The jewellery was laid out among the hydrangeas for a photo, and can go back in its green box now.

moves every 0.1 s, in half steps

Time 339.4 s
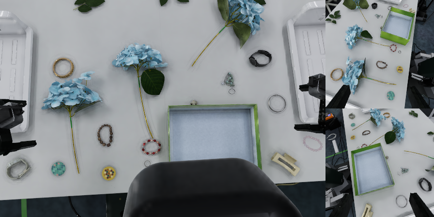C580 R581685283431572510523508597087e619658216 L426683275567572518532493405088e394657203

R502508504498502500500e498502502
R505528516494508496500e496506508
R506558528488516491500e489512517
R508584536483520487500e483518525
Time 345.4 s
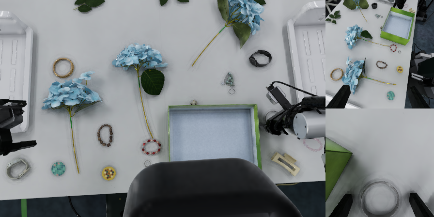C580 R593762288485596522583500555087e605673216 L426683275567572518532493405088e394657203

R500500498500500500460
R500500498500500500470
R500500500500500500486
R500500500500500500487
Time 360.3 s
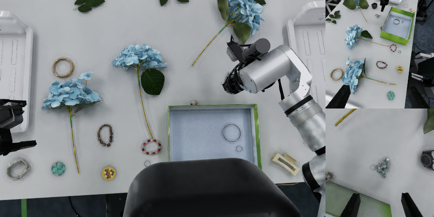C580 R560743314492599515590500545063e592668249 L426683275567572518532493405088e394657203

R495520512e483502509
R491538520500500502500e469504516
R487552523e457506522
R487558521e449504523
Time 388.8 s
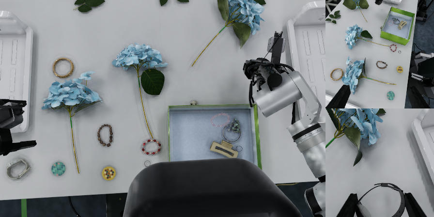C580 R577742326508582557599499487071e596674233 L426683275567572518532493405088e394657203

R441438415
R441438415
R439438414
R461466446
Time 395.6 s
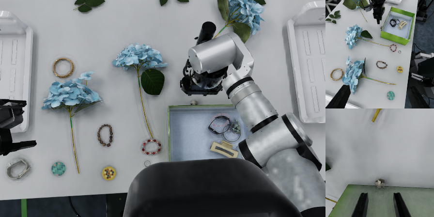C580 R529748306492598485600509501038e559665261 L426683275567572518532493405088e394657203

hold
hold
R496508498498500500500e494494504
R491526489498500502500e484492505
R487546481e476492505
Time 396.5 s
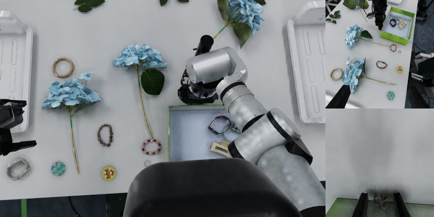C580 R528760302491598484600510501038e553663262 L426683275567572518532493405088e394657203

hold
hold
hold
hold
R498500500500500498462
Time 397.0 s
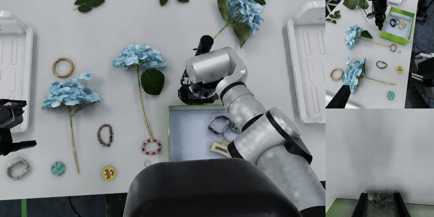C580 R528760302491598484600509501031e553663262 L426683275567572518532493405088e394657203

R498500500500500498462
R500498500500500500476
R502498500500500500481
R502452500500500498481
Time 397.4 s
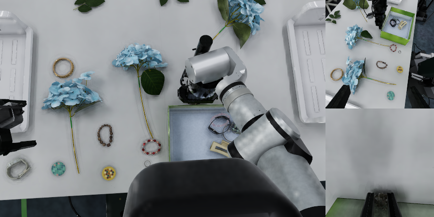C580 R528760302491598484600509501019e553663262 L426683275567572518532493405088e394657203

R500404500500500498481
R502376504512498499490e609524478
R506378502522500499490e599510481
R502398462524498499490
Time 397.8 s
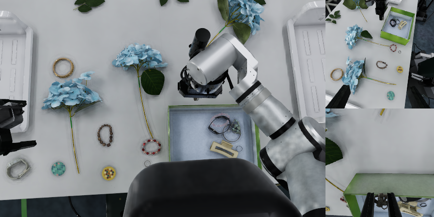C580 R527736301492599493600508500019e572668258 L426683275567572518532493405088e394657203

R498414428522498501490
R497456444512496501490
R503488480e520498493
R504500496e510494505
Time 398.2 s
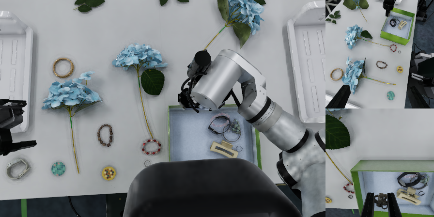C580 R527728293492600500600508501019e580671252 L426683275567572518532493405088e394657203

hold
hold
hold
hold
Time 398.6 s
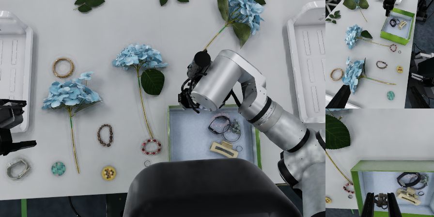C580 R527728293492600500600508502019e580670252 L426683275567572518532493405088e394657203

hold
hold
R498518496498502500490e498506494
R495564488498502502490e493520478
R496618472e488534459
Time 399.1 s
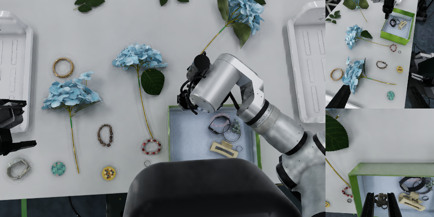C580 R526732293491600501600509501019e580671251 L426683275567572518532493405088e394657203

R501644452e485540447
R503634442e485536447
R503592452e490524461
R501540476e495512482
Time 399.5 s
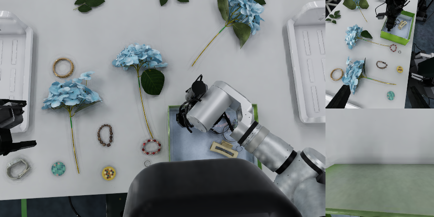C580 R526757285491600499600509501019e577678242 L426683275567572518532493405088e394657203

R500510494
hold
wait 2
R500500502502500500516
R500500502502500500516
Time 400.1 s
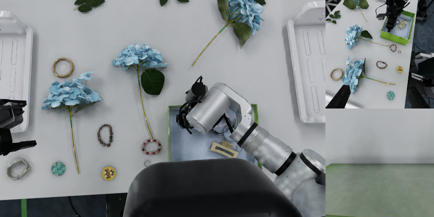C580 R527758284491600500600509501027e577679241 L426683275567572518532493405088e394657203

R498498500500500500514
hold
R500450500
R500402500
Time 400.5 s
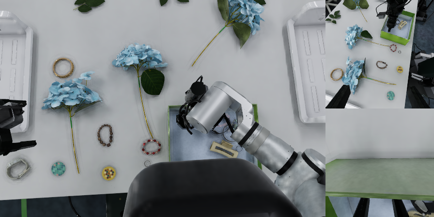C580 R526752283492600498600508501034e579678242 L426683275567572518532493405088e394657203

R518382503504498502540
R536386502504498500540
R568412498508488500539
R586432495514476503520e607450488
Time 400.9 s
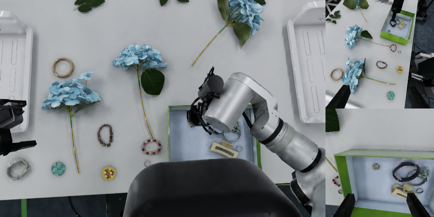C580 R535731283489599502599510508083e591673242 L426683275567572518532493405088e394657203

R603444490514474503508e619436479
R605442492516472501500
R603442492516474501500
R601442492514474501500
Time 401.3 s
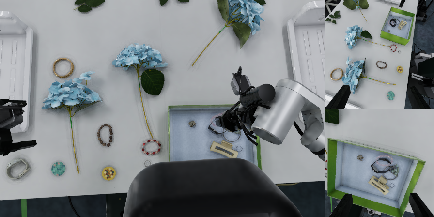C580 R551721281486599509596511527087e610661236 L426683275567572518532493405088e394657203

R603444490514472501500
R603442490516474501500
R603444488514474501500
R603444488514474501500
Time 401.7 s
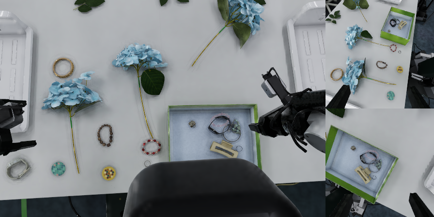C580 R573707280479596517586510550087e627640221 L426683275567572518532493405088e394657203

R605444488514476501500
R603444486512476501500
R567470490506488498500
R526494495
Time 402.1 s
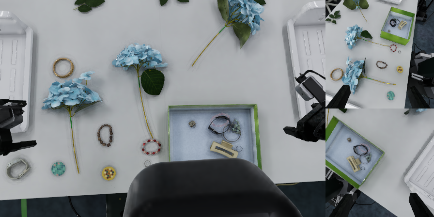C580 R588698278476595521578506562087e631626209 L426683275567572518532493405088e394657203

R502502496
hold
hold
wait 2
L500508500498498502500e502502500
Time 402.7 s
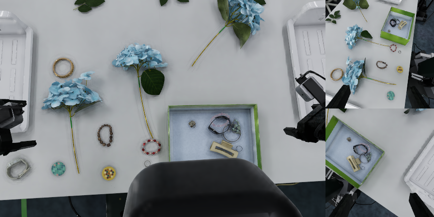C580 R588699278476595521579506562087e631626208 L425684275567572518532493406088e394657203

L504530504494496504500e506508500
L510560507490492507500e512518501
L514590505485488511500e520528501
L520610501481488517500e526534501
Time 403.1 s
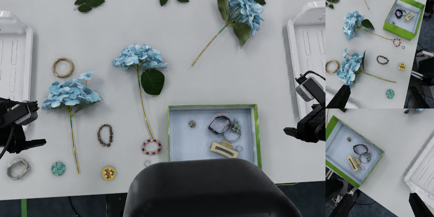C580 R588699277476595521579506562087e631626208 L426695276561577517538489408088e396660203

L528622498481488519500e530538504
L538628496483490521500e536540502
L545630488487494523500e540542502
L553622487491498526500e542540502
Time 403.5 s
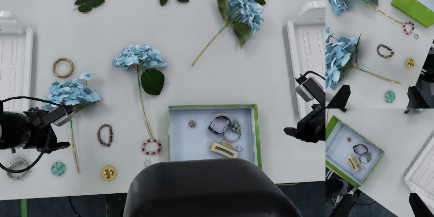C580 R588699277476595521579506562087e631626208 L432724275543590511549487414088e404668204

L559612485493500524500e544538502
L565596488499504522500e544536502
L563580491503506520500e542532502
L562564493505506516500e538526502
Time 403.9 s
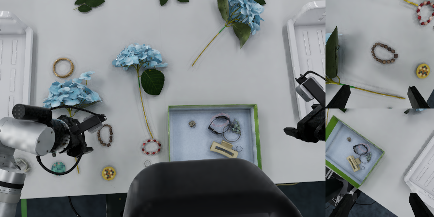C580 R588699277476595521579506562087e631626208 L442742273529595509549494413088e411675204

L556546495505506512500e532520502
L546532497506506508500e524516501
L530516500504506504500e514510503
L514506501e506504502
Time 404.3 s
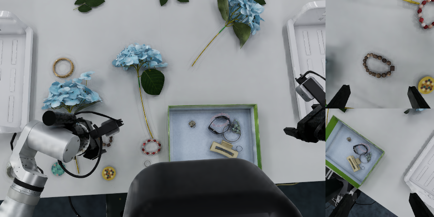C580 R588699277476595521579506562087e631626208 L451749272523597512546500411088e416678205

L504500502
hold
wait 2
L508516502e506504504
L519546511e515508519
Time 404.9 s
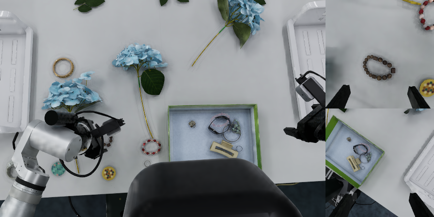C580 R588699277476595521579506562087e631626208 L452751273523597512546500411088e417678206

L527568516e522510529
L523558511e519508525
L512528505e509504513
L502506500
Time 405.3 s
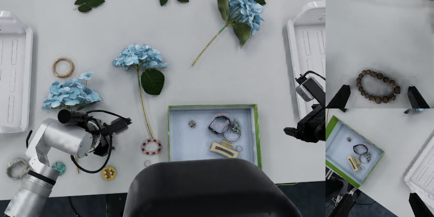C580 R588699277476595521579506562087e631626208 L455760275523597512546500411088e420680210

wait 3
L500502502
L502504502500498498500
L502506502
L502506502
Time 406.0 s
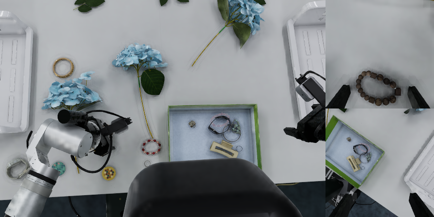C580 R588699277476595521579506562087e631626208 L455761275523597512546500411088e420680210

L502504502
L502504502
L502506500
L502506500
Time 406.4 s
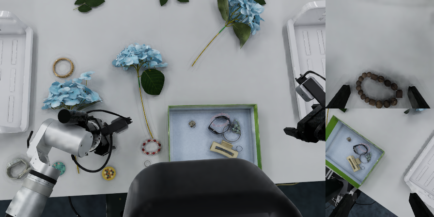C580 R588699277476595521579506562087e631626208 L456762276523596512546500411088e421680210

L502504500
L500504500
L500500500
hold
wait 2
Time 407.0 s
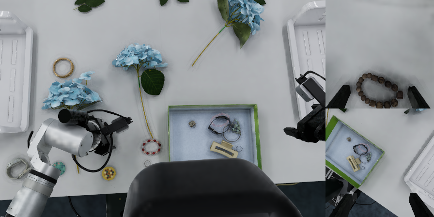C580 R588699277476595521579506562087e631626208 L456762276523596512546500411088e421680210

L500500500500500500460
L500500500500500500460
L500500500500500500468
L500500500500500500475
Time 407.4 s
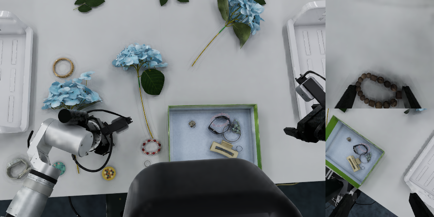C580 R588699277476595521579506562087e631626208 L456762276523596512546500411069e420680210

L500452500500500500475
L500402500500500502475
L540400500504514500490
L581424492504526498490
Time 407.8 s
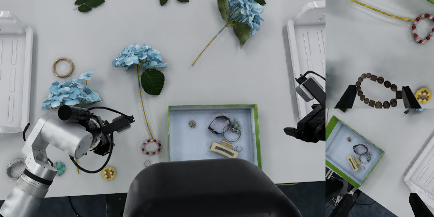C580 R588699277476595521579506562087e631626208 L458748275523597511544500410069e418678210

L603436486502530496490
L605434488502530496490
L605432488502530496490
L607432490502530494490
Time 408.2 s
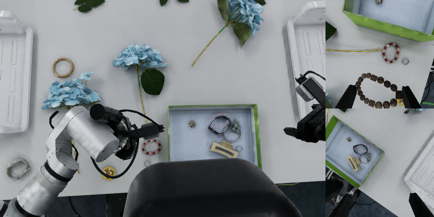C580 R588699277476595521579506562087e631626208 L481734271527596505522499402069e424680219

L607432490502530494490
L607432488502530496490e540492574
L607432488504530496490e542482582
L603434490504532496490
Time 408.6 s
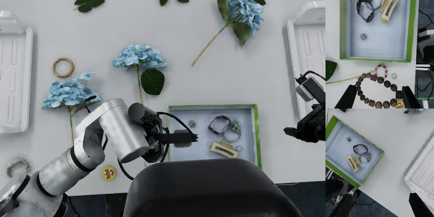C580 R588699277476595521579506562087e631626208 L502721268530595499501499400069e432679232

L564460494502520496490
L524486499502506498490e509492521
Le494494508
hold
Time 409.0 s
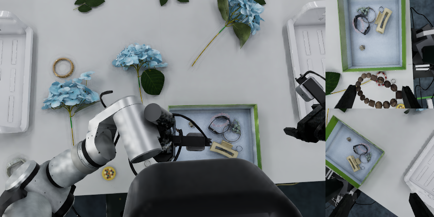C580 R588699277476595521579506562087e631626208 L507717267531595498495500400069e436678237

hold
hold
L506506502e502500500
L520530503498498498490e510504499
L538562502494498498490e522508497
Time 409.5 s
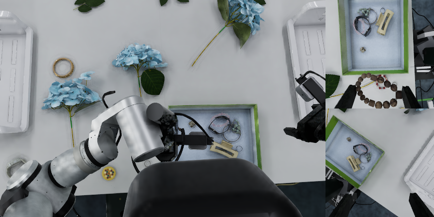C580 R588699277476595521579506562087e631626208 L509719268532595499496500400069e437678237

L550590497494498498490e532510494
L554608493e538512492
L549618489e540510492
L537616484e541510490
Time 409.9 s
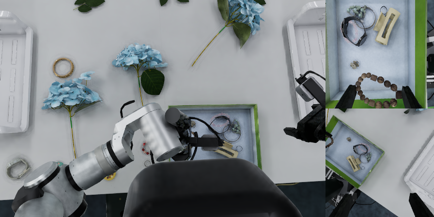C580 R588699277476595521579506562087e631626208 L520743268533594497497498400069e445680235

L525604483502502504490e536508492
L515582483504504506490e528506494
L509552486502504504490e518504495
L504520494e508502498
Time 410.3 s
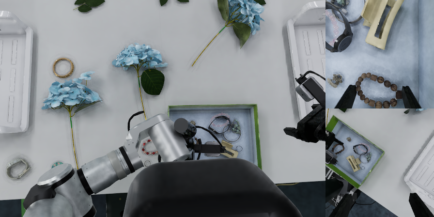C580 R588699277476595521579506562087e631626208 L523756265531595498496500400069e450681234

L502504498
hold
hold
hold
L502500500502500500517
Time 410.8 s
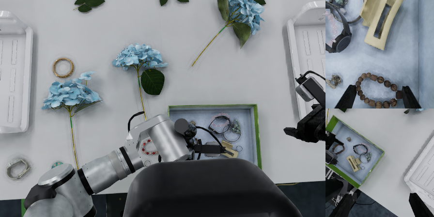C580 R588699277476595521579506562087e631626208 L523757265531595498495500400069e450681234

L500500500500500500517
L500498498500500500514
hold
Le491490520
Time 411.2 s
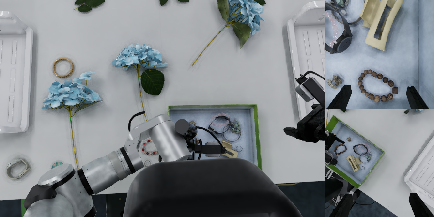C580 R588699277476595521579506562087e631626208 L524757265531595499496500400085e449681234

Le491488522
L488452505
L484404501
L452404497500484500477
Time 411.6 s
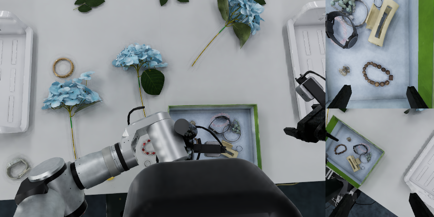C580 R588699277476595521579506562087e631626208 L522748265530595498495500400085e445679237

L416426489500468504477
L395440480498462508486
L399438478498462508500
L441464487498478504500
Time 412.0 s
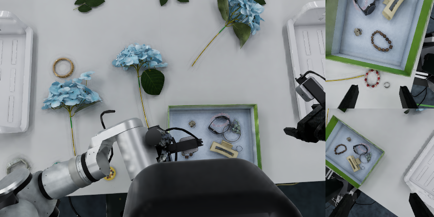C580 R588699277476595521579506562087e631626208 L502733262525597505522500403063e429678232

L484490493e480490505
L502500494
L502500494
L502500492
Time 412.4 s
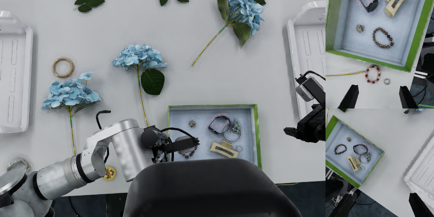C580 R588699277476595521579506562087e631626208 L500732262525597506524500403063e427677232

L502500492
hold
hold
L492506498498498500500e494498498
